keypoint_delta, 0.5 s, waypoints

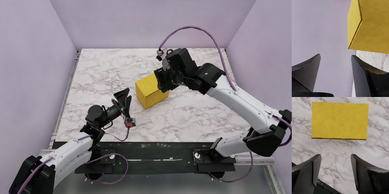R 87 571 387, -40 71 58, 83 0 56, 59. L -78 642 364, 79 -1 61, 10 99 -11, 59. Camera 848, 0 88 48, 100 0 0

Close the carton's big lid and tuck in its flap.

R499506501499502495506502501 L500500500500504500499495501
